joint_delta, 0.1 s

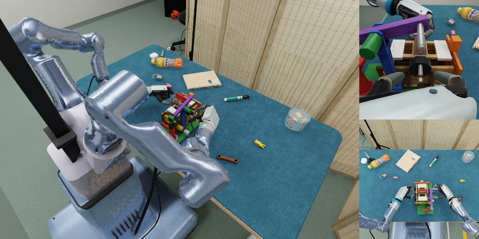R joints 11 -97 43 -86 -94 21 23, 398 -122 113, -2 91 -41, 100 3 0, 47, tips -6 63 135, -4 131 142, -12 86 85, -30 85 81, -49 91 78. L joints -61 -105 10 -83 41 77 -19, 390 26 81, 1 -87 -50, 100 2 -1, 4, tips -8 80 131, -6 111 137, 5 86 86, 23 87 81, 41 93 79. Camera -130 -521 780, 49 47 -73, 68 -73 0

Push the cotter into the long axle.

R500500500500500500500506t500500500i500499500m500500500 L508517505487504509498498r500500500
